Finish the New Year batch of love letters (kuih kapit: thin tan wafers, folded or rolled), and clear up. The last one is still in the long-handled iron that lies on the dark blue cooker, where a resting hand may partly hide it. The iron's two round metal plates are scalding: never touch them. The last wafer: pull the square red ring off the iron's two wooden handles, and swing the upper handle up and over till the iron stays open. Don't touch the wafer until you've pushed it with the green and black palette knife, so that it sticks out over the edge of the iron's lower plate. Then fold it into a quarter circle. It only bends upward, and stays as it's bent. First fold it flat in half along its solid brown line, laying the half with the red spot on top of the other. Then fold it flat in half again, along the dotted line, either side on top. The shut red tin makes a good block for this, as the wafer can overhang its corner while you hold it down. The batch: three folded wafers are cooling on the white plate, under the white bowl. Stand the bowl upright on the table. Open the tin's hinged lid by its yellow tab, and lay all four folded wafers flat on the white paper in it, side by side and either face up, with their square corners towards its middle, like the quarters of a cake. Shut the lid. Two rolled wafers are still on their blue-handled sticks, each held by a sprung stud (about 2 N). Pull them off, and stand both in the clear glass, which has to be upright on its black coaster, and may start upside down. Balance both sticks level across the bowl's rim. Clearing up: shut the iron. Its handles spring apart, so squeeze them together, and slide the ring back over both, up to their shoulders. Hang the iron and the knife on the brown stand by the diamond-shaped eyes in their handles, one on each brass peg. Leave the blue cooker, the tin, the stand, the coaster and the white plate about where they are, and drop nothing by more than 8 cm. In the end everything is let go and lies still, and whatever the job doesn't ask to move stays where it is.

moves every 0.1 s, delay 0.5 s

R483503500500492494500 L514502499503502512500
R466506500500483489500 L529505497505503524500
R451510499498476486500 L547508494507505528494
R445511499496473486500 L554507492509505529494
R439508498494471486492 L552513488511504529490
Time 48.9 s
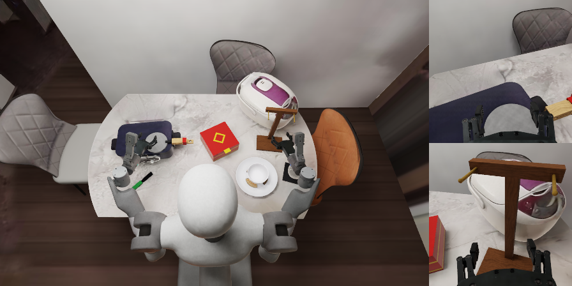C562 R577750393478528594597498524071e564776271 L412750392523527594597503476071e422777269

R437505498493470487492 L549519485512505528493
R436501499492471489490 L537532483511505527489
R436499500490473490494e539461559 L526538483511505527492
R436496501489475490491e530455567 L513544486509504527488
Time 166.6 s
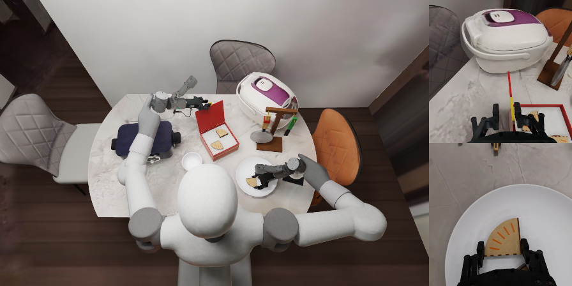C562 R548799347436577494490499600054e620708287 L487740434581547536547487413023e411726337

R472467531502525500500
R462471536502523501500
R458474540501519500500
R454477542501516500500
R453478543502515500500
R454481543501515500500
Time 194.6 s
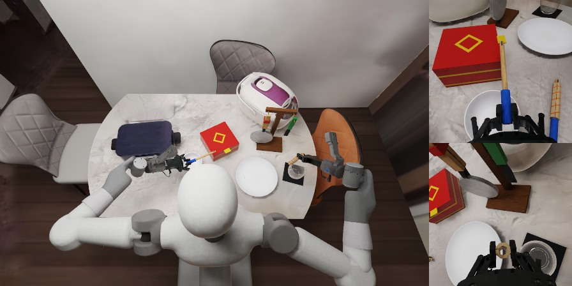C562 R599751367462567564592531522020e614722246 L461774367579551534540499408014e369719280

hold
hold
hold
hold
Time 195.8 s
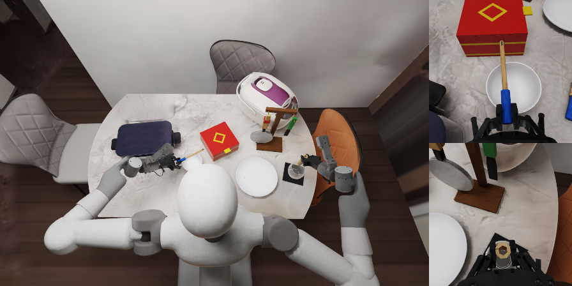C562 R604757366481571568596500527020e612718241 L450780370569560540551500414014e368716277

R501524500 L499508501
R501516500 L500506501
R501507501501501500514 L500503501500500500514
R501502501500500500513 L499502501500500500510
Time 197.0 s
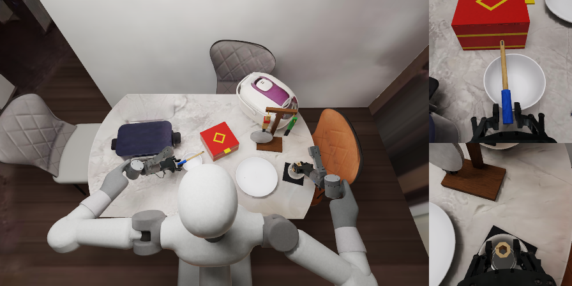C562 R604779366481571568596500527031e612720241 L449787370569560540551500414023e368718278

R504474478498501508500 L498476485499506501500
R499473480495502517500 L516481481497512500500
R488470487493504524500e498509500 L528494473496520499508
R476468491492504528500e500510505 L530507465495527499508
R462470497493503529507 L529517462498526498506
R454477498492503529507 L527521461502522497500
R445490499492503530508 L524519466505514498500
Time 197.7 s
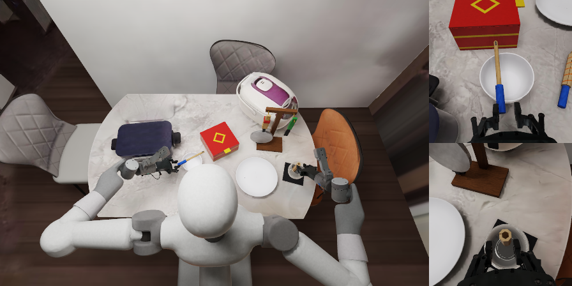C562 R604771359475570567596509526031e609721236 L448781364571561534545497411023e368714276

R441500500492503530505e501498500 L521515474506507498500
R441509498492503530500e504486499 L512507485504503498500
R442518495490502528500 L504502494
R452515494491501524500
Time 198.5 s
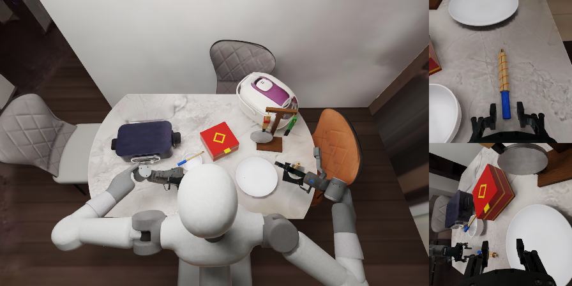C562 R566759356429538559551586506041e609725238 L465789341581559501501500400031e369722280

hold
hold
hold
L501510500
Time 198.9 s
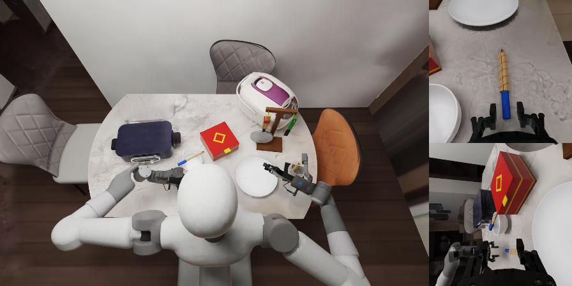C562 R556761355424529558535594500041e609725238 L465789341581559501501500400031e369722280

L503520500
L507525499
L508524499
L507519499
L505514499
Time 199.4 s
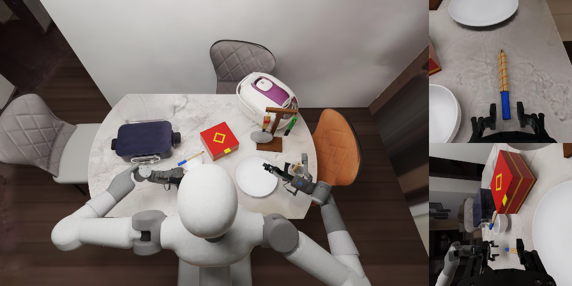C562 R556761355423529557535594500041e609725239 L466790341581559502501501400031e370724280

L502507500499499500469
L501502499499499500469
L500501499500500500481
L500500499500500500487
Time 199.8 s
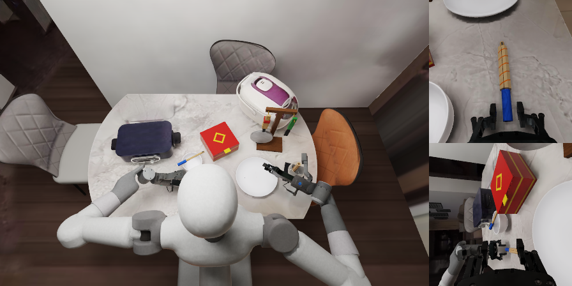C562 R556761355423529557535594500041e609725239 L468798341581559502501501400031e371728282

L500501499500500500487
L500501499499500500487
L500485499
L500470499
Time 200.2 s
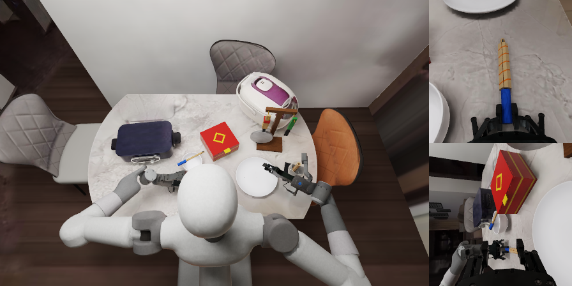C562 R556761355423529557535594500041e609725239 L469801341581559502502500400014e371730283

L519462508502497493490
L538462514503494486490
L553470515502495486490
L559479516502496489490
L563481517502497490490
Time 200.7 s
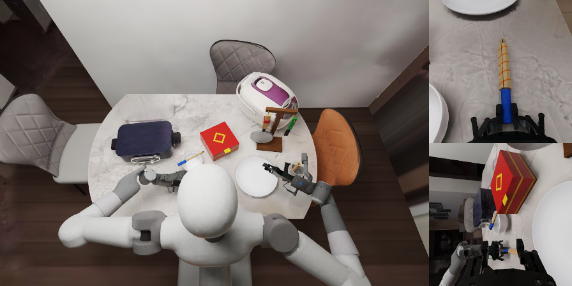C562 R556761355423529557535594500041e609725239 L469795341581559501502499400014e371729283

L562482517501497490490e531547522
L560483517501497490490e536546520
L557484517501496490490
L545487513501497492490
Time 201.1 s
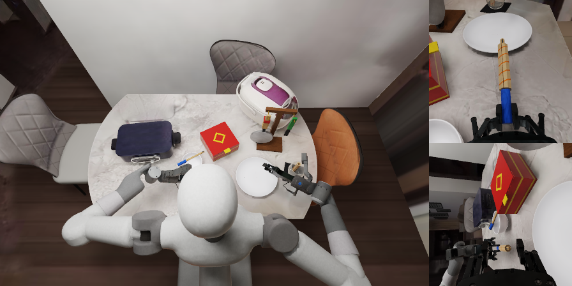C562 R556761355423529557535594500041e609725239 L487784347589545510511501401014e375735286

L535489509500498494490
L518494506
L506498502
hold
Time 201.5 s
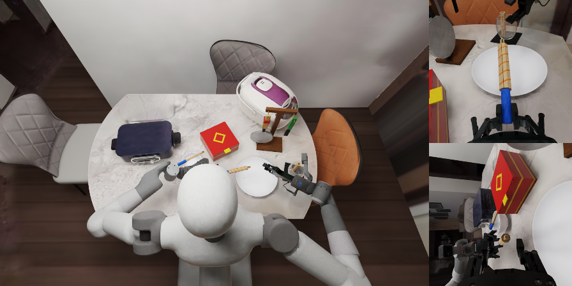C562 R556761355423529557535594500041e609725239 L512777354593532516517501401014e386751294

hold
hold
hold
hold
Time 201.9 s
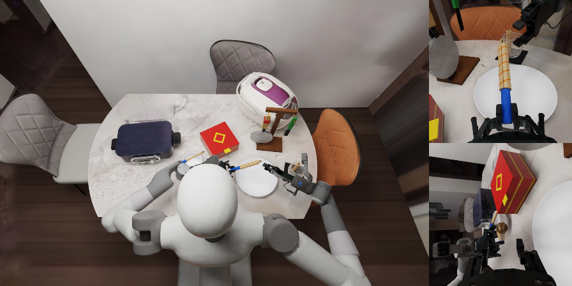C562 R556761355423529557535594500041e610724240 L520774356595527518518500402014e394757298

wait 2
R494504506
R488507511500500501500
R484508512
R484508511
R484507510
R484507510
R487505507
R490504505
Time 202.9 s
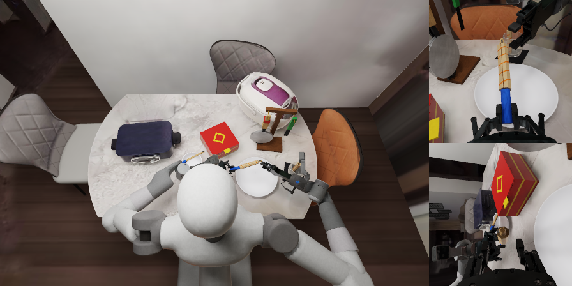C562 R553762358423528558534594500041e611724242 L520774356595528518518500402014e394757298

R495502502500500500470
R498501500500500500470
R499501500500500500480
R499501500500500500492
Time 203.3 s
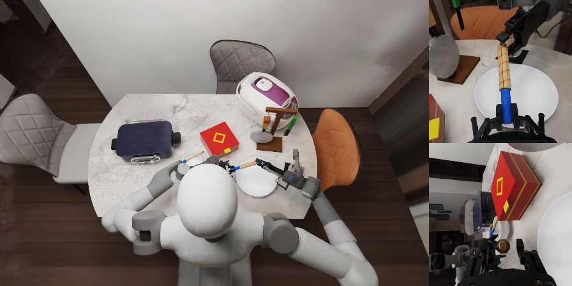C562 R548765363423528558534594500041e614724249 L520774356595528518518500402014e394757298

R500501499500500500492
R500501499500500500492
hold
R502501500 L499500500
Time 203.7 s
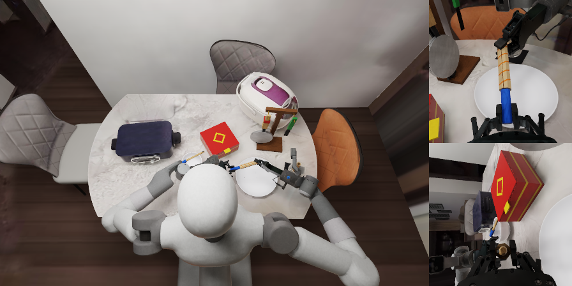C562 R546765364423528558534594500020e615723251 L520774356595528518518500402014e394757298

R504500500 L497501499
R508498501 L493502499
R511497502 L490504498
R517496504 L486506498
R518496504 L484506496
R519495504 L483506496
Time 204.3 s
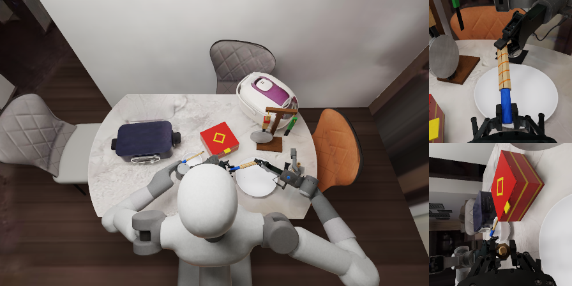C562 R546765364423527558534594501020e615723251 L520774356595527517518500402014e393757298

R519495504 L484506496
R519496504 L485505497
R518496504 L485505497
R515497503 L488504497
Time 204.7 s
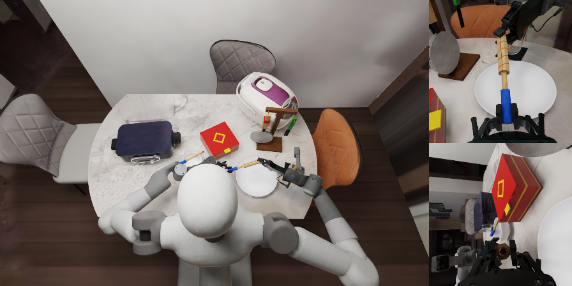C562 R552763365423527557534594501020e615723250 L515776355595528517518500402014e390755295

R512498502 L490504498
R506500501 L494502499
L497501500
hold
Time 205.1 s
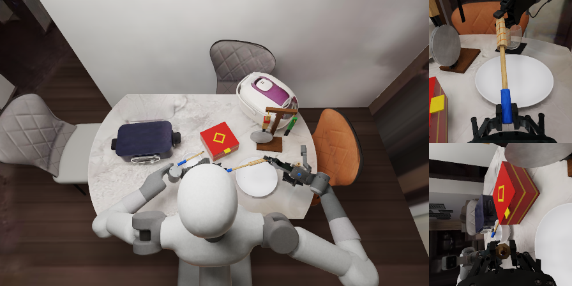C562 R558761366423527557534594501020e615723250 L510778354595528517518500402014e387753292

hold
R514497497502499490490 L485501498499495506490
R529493495505498480490 L472502497498490512490
R543483495509498473490 L458498501497487514490
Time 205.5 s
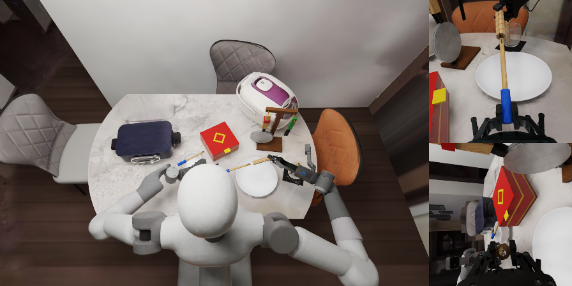C562 R562760367423527558534594501020e615723250 L507779354595527517518500402014e384751290

R550479494509497470490 L449496505496485513490
R553476495510497470490e498492490 L443494510497488510490
R553476495510498470490e499488491 L442492511498492506490
R549483493508498470490 L439493512498494505490
R544484493509497470490 L438495511497494506490
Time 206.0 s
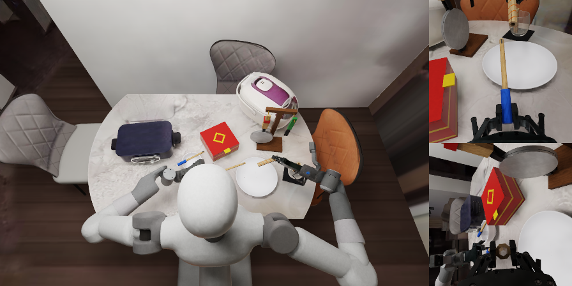C562 R570758365428540557552585505020e614723248 L499779354589538526528500404014e380745287

R535491495509497470490 L445499509497494507490
R527498496509497470490e494487482 L454501507497495507490
R514510496506497477490e493491483 L472509503496496506490
R505519496504498484490 L484515502497496506490
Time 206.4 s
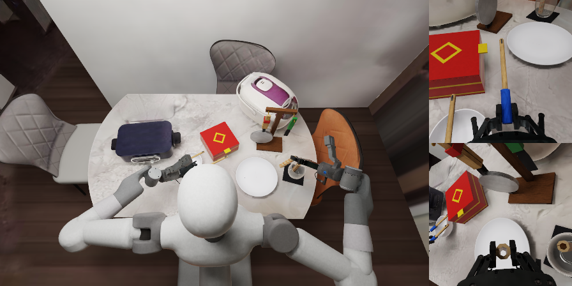C562 R591751362449561561583553517020e613721244 L476776358579549537542500409014e371727279

R501514498502499492490 L494511501499498503490
R499506498 L499505499
hold
hold
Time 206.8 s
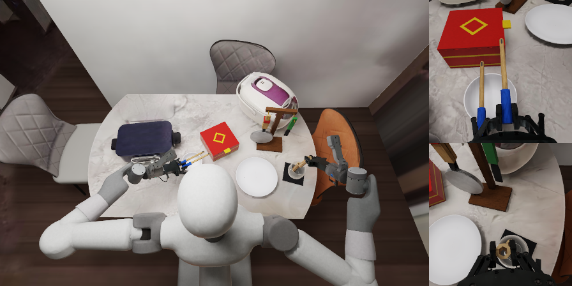C562 R606749361477570567596507525020e611718239 L455777362571558540549500413014e367712274

hold
R500511500 L500506500
R500521500 L500510500
R499530498 L500512500
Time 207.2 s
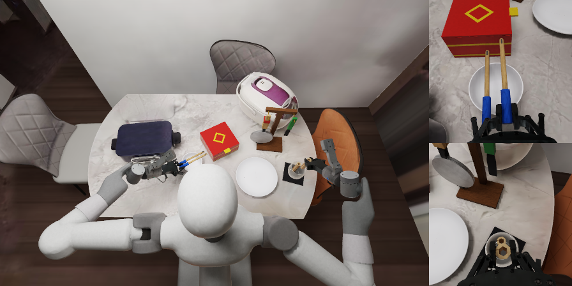C562 R606752360481570568596500526020e609718236 L454779362569560541551500414014e367712274

R500534498 L500512500
R500537498e496514499 L500511500
R501537498e496516500 L500511500
R499529501 L500508500
R500527500 L500506500
R500520500 L499503500500500500514
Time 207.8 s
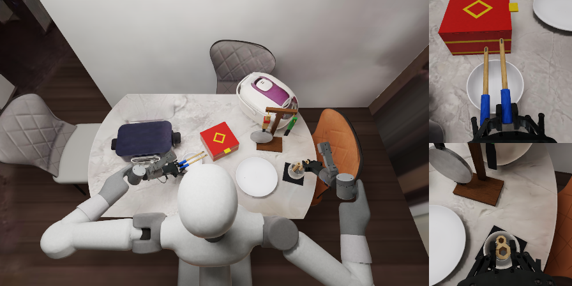C562 R606760361482570569596499527020e609718235 L454783362569560540550501414014e368714274

R500514500 L499502500499500500510
R501506501500500500514 L499501500499500500507
R501502501500500500513
R501500501500500500510
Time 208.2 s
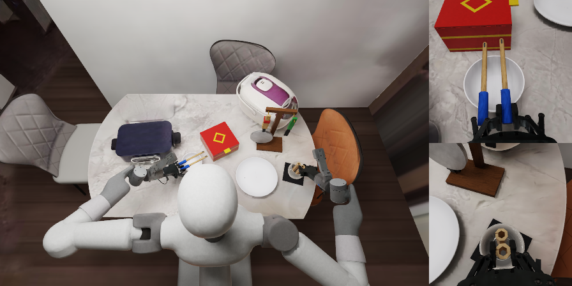C562 R606774360481570568596499527020e608722235 L454786362569560540551500414014e368716275

hold
hold
hold
hold
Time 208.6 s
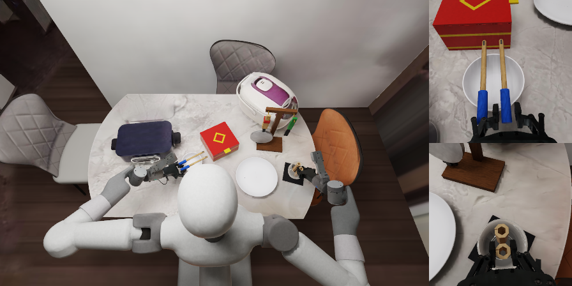C562 R606779360481571568596500527029e608722235 L454787362569561540550500414023e368717275

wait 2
R502492494 L496493497
R503485488 L491485494
R505482486 L490481493
R505482486 L491481493
R505481487e489506488 L493480495
R504480487e489508489 L494479496
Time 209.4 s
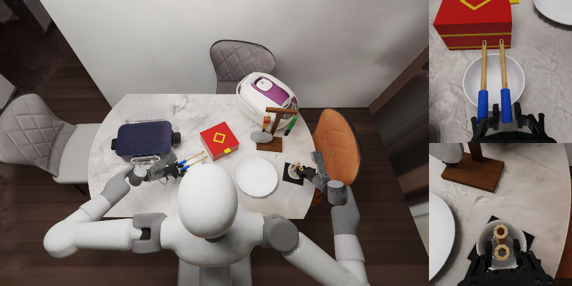C562 R606779360481571568596500527031e608722235 L454787362569561540551499414023e368716274

R502485495 L495478497
R501494499 L496477497
L498486499
L500495500
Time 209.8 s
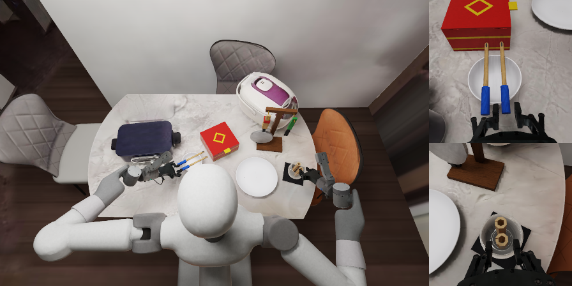C562 R607772354481571568596500527031e605721231 L450779360569561540551499414023e367706272

hold
hold
hold
hold
